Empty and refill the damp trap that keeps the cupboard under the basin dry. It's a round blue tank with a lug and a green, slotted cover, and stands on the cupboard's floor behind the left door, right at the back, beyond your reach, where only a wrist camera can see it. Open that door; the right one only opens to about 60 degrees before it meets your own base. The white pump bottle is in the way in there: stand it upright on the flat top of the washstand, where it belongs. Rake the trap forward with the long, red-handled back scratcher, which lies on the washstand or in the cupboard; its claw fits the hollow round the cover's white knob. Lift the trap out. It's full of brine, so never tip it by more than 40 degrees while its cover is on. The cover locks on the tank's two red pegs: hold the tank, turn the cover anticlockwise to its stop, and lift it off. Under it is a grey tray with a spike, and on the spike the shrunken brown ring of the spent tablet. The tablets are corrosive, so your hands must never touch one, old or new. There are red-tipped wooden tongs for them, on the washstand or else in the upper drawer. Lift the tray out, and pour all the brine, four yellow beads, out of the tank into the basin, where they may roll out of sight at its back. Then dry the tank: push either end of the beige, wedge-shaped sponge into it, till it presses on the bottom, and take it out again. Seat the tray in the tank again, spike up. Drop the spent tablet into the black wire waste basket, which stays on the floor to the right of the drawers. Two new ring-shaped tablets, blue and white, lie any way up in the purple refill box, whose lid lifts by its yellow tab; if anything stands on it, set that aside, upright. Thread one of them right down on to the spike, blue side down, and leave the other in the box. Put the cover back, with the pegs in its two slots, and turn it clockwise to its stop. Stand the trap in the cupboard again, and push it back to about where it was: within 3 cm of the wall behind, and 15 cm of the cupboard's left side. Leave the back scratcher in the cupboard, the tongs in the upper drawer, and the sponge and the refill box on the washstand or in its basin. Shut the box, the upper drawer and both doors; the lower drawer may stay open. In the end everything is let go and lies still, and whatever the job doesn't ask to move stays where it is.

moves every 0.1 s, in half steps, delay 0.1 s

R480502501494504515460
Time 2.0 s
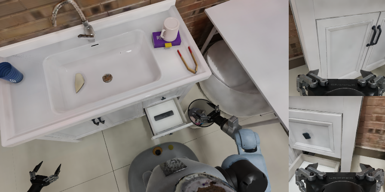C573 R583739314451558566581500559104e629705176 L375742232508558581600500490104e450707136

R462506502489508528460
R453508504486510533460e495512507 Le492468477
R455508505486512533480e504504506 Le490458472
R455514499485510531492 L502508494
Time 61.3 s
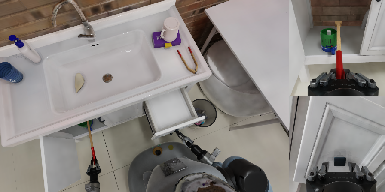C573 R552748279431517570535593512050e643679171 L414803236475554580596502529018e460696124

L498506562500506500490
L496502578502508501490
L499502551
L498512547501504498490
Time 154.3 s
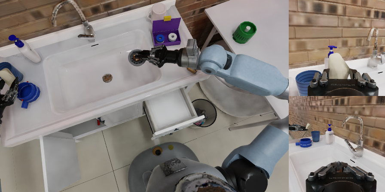C573 R492650346408529525525497597012e645636295 L361659321502515599600501498048e408623178

hold
L500526500
L500550500
L500544500
L502534501
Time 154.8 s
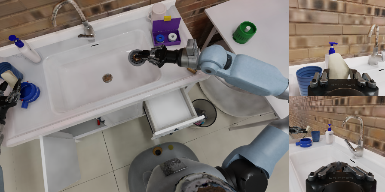C573 R492650346408529525525497597012e645636295 L360664320502515599600501498048e408625178

L503530503
L500540500
L500526500e494518500
L500518500e494516498
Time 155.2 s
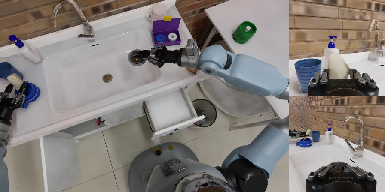C573 R492650346408529525525497597012e645636295 L361671321502515599600501498048e407627180

L499514502
L499516502
L497514501
L497508501
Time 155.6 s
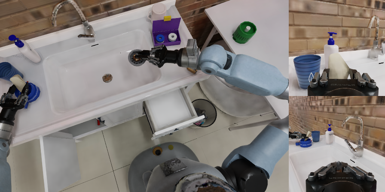C573 R492650346408529525525497597012e645636295 L361674321502515599600501498048e406629180

L498508499
L498508499
L498512499
L497510501
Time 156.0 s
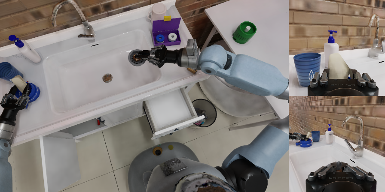C573 R492650346408529525525497597012e645636295 L361676321502515599600501498048e406629180

L498508499
L498508499
L498508499
L498508499
L499508497
L499508497
L499508497
L499508497
L499508497
L499506497
L499506497
L498468499
L500428500
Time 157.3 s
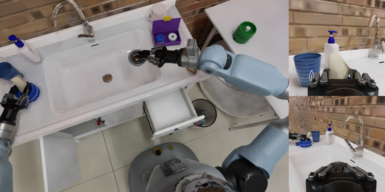C573 R492650346408529525525497597012e645636295 L361676321502515599600501498048e406629180

L503394503
L505384504e511486474
L533424515499504502490e509484484
L558456528493506501490
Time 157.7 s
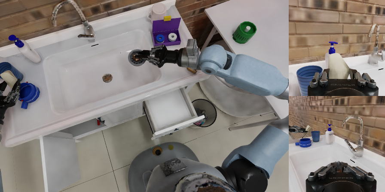C573 R492650346408529525525497597012e645636295 L361661320501517599600501498048e408625176

L562480528491508501490
L560494527490508503490
L564510528488508502490
L575512533487508501490
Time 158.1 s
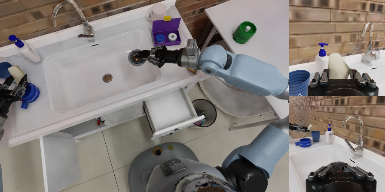C573 R492650346408529525525497597012e645636295 L371659325505525597600502494048e409620178

L551504523493506501490
L552506521493508501490e502490512
L558518526487506501490e502486520
L573520534484508502490
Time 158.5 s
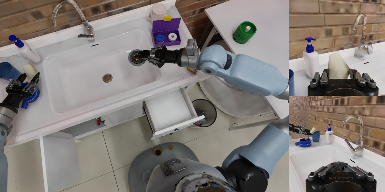C573 R492650346408529525525497597012e645636295 L381664330508534594600502491048e411616181

L553508524490508503490
L542522519490506503490
L542540524484504502490
L553548528481504503490
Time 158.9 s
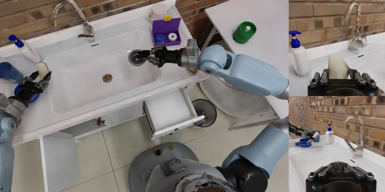C573 R492650346408529525525497597012e645636295 L390670334511543590599502487048e412612187

L537528520488504502490
L529534514487504501490
L523550518484502502490
L526558521481502503490e504498549
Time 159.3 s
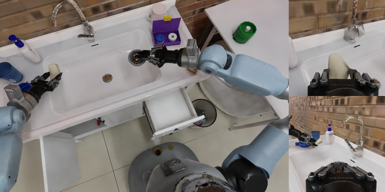C573 R492650346408529525525497597012e645636295 L396679337512554583599502485048e414609195

L517538516488502504490e501502530
L517534518488502504490
L518548518483500504490
L524560521481500503490
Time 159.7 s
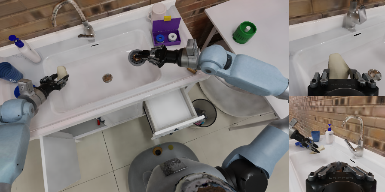C573 R492650346408529525525497597012e645636295 L399690339510564576599503484048e415608204

L517538516488502502490
L517538518488502502490
L518550520484500502490
L524562521481502503490
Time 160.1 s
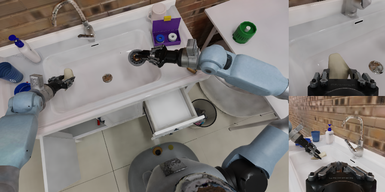C573 R492650346408529525525497597012e645636295 L402702342509573568599502484048e417608214

L515538517488502504490e505512536
L517538518488500504490e506516539
L519548523486500503490
L528562522481502503490
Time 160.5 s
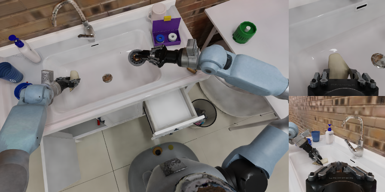C573 R492650346408529525525497597012e645636295 L405713344507581559599503484048e419610224

L517538518488502502490
L515528517493502501490
L511532515493500501490
L514530512
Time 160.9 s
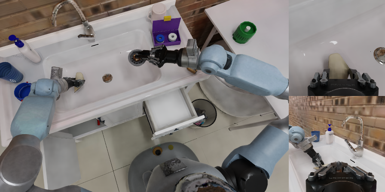C573 R492650346408529525525497597012e645636295 L407723346506586550598504483048e422613233

L507518509
L504502510503500499523e510496513
L505494509503500499523e511494511
L505494504500502500519
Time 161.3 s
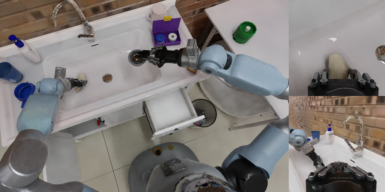C573 R492650346408529525525497597012e645636295 L408727347506587549598503483057e423614237

L506492507501502498506
L505492509
L504494506
L507496505
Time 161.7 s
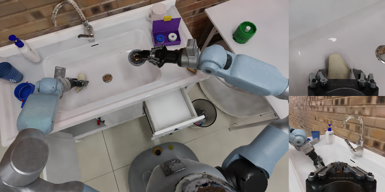C573 R492650346408529525525497597012e645636295 L408727347506587549598503482070e424614237

L506456500
L506418496
L505430504
L504472506
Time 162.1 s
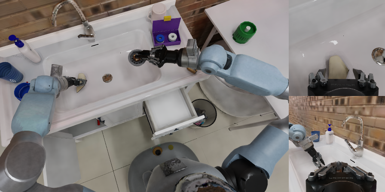C573 R492650346408529525525497597012e645636295 L408718346506587549598503483070e424610235

L506498500
L507496503
L507496503
L507496503
L507496503
L507496505
L507494505
L505494504
L505496504
L505494504
L505494504
L505494504
L505494504
L505496504
L505496504
L505498504
L503498503
L503498503
L506498502
L506498502
L503498503
L503496503
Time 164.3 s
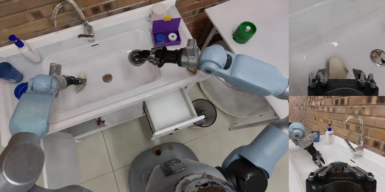C573 R492650346408529525525497597012e645636295 L408717346506587549598503482070e424609233

L503496503
L489460478509496499470
L477424452518490499470
L469406438520488498479
L479408435519492497495
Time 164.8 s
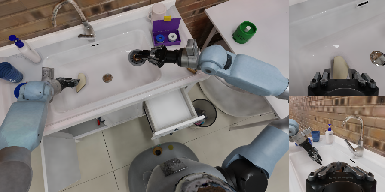C573 R492650346408529525525497597012e645636295 L404707340504583556599504487043e422605221

L474410436520492498500
L468412435521492496500
L460424430521494496500e492504376
L451432424523496496500e492518376
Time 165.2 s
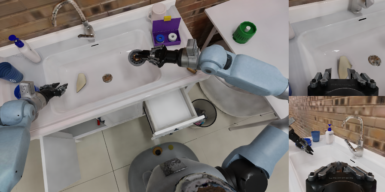C573 R492650346408529525525497597012e645636295 L397690326502574567600503494041e418602196

L451456430520498498500
L454472442519500497500
L458478448518502499500
L472484469511502500500
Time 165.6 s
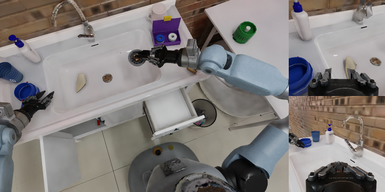C573 R492650346408529525525497597012e645636295 L387682312503564577600502494041e416608176

L470486468512502498500
L457482457515502500500
L444484447516500498500
L462486467511500500500e499526465
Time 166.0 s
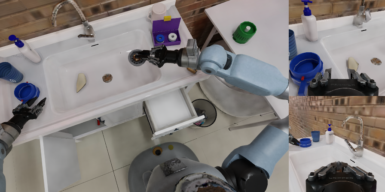C573 R492650346408529525525497597012e645636295 L381680304506557582600502492041e416614167

L455492468509498499500e499526471
L451492462512498498500
L438494457513496501500
L456496469508498501500
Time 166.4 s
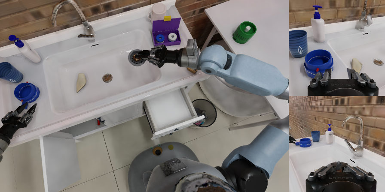C573 R492650346408529525525497597012e645636295 L372679297506550586600501492041e416618162

L461500480504498500500
L461504484504498500500
L460506486504496500500
L468506489
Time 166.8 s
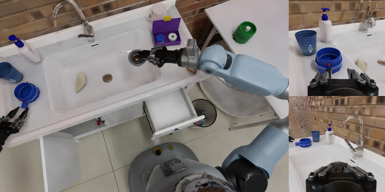C573 R492650346408529525525497597012e645636295 L365679292505547588600501493041e415621160

L475502492504498502500
L479502494
L485502494
L485500494
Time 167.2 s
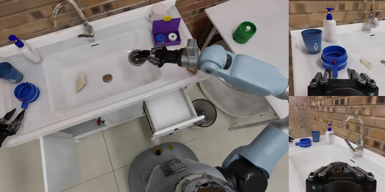C573 R492650346408529525525497597012e645636295 L361680291504545589600502494041e414623160

L485502494
L484502496503498499500
L486498497
L493498497
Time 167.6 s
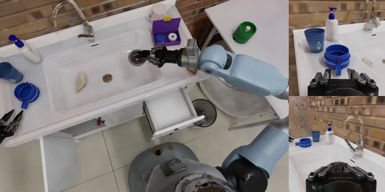C573 R492650346408529525525497597012e645636295 L358681290504545589600501495041e414624160

L496496498
hold
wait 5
L501518524500494500500
L503534545500490500500
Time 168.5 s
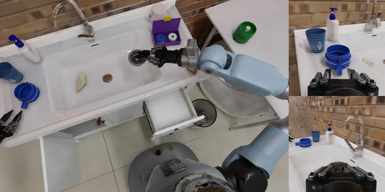C573 R492650346408529525525497597012e645636295 L357681290502544590600502497041e413625161

L517542548500492500500
L513530536500494500500
L512520529
L506518526
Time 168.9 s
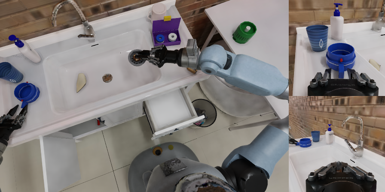C573 R492650346408529525525497597012e645636295 L358687298496544590600502503041e411629162

L505510515500500500460
L498504504500500500460
L499500502500500500472
L500500500500500500487
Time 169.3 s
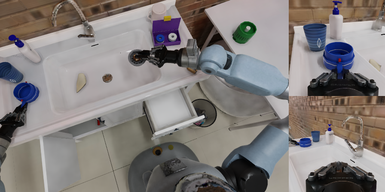C573 R492650346408529525525497597012e645636295 L359689300497544590600502502014e410632163

L500500500500500500487
L500500500500500500487
L500488500
L500476500
L501466503
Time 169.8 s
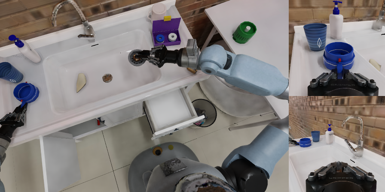C573 R492650346408529525525497597012e645636295 L358688300497545589600502503014e410632163

L501464503
L501474503
L501486503
L501494503
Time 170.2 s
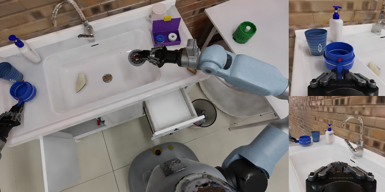C573 R492650346408529525525497597012e645636295 L358684300497545589600502503014e411630163

L501494503
L501496503
hold
hold
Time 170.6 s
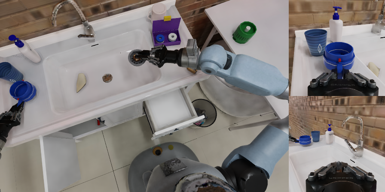C573 R492650346408529525525497597012e645636295 L359683300497544590600502503014e411630163

L526494517500506500490
L549492533500512500490
L565488542501514498490
L546494530501510498490
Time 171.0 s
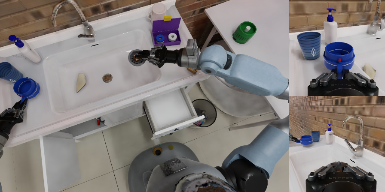C573 R492650346408529525525497597012e645636295 L364682304501544590600502498014e410630164

L546494530500510500490
L555494533500512500490
L566490540500514500490
L547494528500510500490e494502515
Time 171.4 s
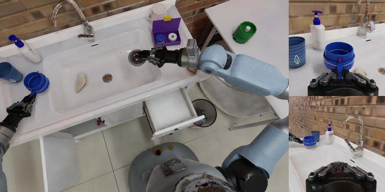C573 R492650346408529525525497597012e645636295 L374680311508544589600502490014e409631167

L548496524500510500490e495504513
L560496529500512500490
L571492533500514500490
L549494522502510501490
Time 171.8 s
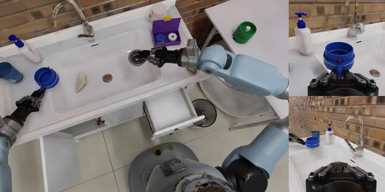C573 R492650346408529525525497597012e645636295 L385679317515544589598501482014e408630170

L552498517500510500490
L562500517500510500490
L576496520502512501490e498496510
L555498514500508500490
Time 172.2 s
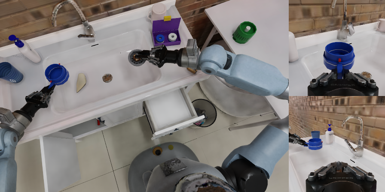C573 R492650346408529525525497597012e645636295 L396678321521544587597502476014e408627173

L556498510500508500490
L565498509500508500490
L579500508500512500490
L556500506500508500490
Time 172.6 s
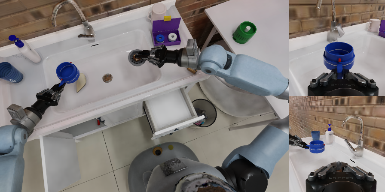C573 R492650346408529525525497597012e645636295 L408678323526544586595501470014e408627174

L555500507500508500490e497506503
L566500508500508500490e498504506
L579500507500510500490
L557502504500508500490
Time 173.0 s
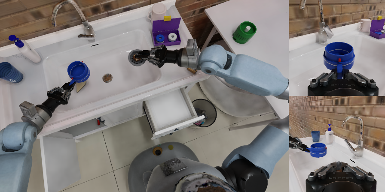C573 R492650346408529525525497597012e645636295 L420678325531544585594501465014e408626175

L556500506502508501490
L564500507500508500490
L582500505500512500490
L557500504500508500490
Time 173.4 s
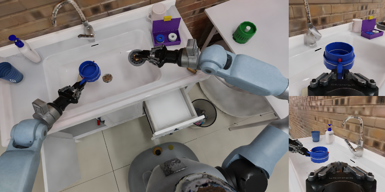C573 R492650346408529525525497597012e645636295 L432678326536544583592502460014e408624178

L555502503500508500490
L566500508500508500490
Re499490497 L581500507500510500490e499492523
Re499490497 L557500504500508500490e498500516
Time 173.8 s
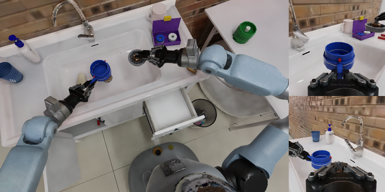C573 R492650346408529525525497597012e645636295 L444677327540543581589502455014e409621182

R500502494498502499490 L555502503500508500490
R503504488498504499490 L564502507500508500490
R504504484500504500490 L580500505500510500490
R503502488 L555502503500508500490
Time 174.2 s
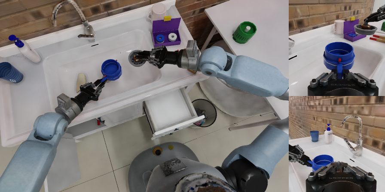C573 R492650346408530527527498596012e645635294 L456678329544543578587501450014e409619186

R503502488499502502490 L555502503500508500490
R505502489499504502490 L564502507500508500490
R503504486500504500490 L576500505500510500490
R501502487 L555500503500508500490
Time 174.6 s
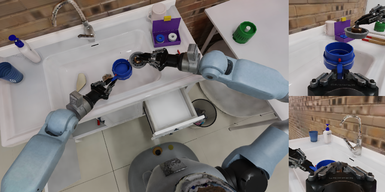C573 R493651344409529529530498595012e647636293 L468678330548543576584501446014e410615192

R500502489500502500490 L545500501500506500490e500500522
R503502493 L542500504500506500490e500500522
R502500490500502500490 L540502501500506500490
R502500494 L532500502
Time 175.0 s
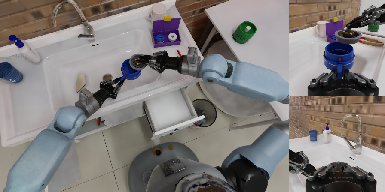C573 R493652342410529531532498595012e647636293 L477678331552544574581501442014e411614197

R501500492 L527500502500504500490
R502500494 L523500501
R502500496499502502490 L517500500
R501498498 L513498501
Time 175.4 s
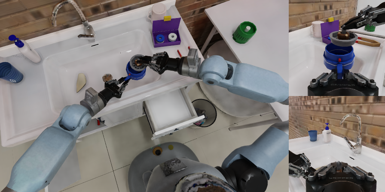C573 R494652341410529531532498595012e648636292 L482678331553544572580501440014e412612200

R500500496 L515500500500504500490
R500500496 L514500502
R500500496 L512498503
L507498505
